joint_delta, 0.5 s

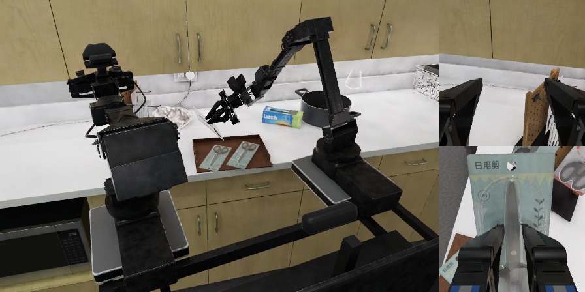R joints 11 30 22 89 53 -158, 430 -53 197, 23 85 -48, 94 -6 34, 18. L joints 4 -55 68 0 -16 1, 294 312 466, 100 7 5, 7 -100 0, 65. Camera -591 313 747, 79 -32 -53, -37 -93 0

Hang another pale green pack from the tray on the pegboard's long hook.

R564546518748553433494
